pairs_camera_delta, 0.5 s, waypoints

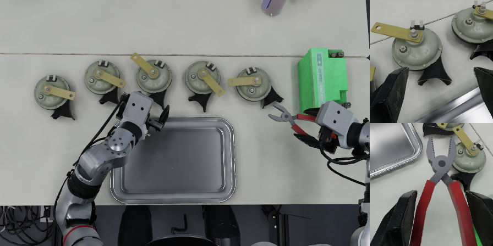R 252 2 776, -68 -19 71, 43 -88 17, 51. L -75 -50 849, 37 -63 68, 90 43 -8, 70. Camera 915, 1 -18 -98

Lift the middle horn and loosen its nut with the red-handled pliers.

R: position x=+0 y=+0 z=+0 rotation rx=+0.1 ry=+0.0 rz=+0.0 grip=-4 | L: position x=-15 y=-2 z=-1 rotation rx=+1.1 ry=-0.2 rz=-0.5 grip=+1
